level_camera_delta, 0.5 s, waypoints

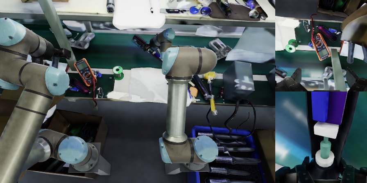R 77 960 980, -43 79 43, -69 1 -72, 60. L -359 580 527, 0 87 50, -100 0 -1, 88. Camera 1016, 1 86 51, 100 -1 0

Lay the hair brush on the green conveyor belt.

R505504512500497501459
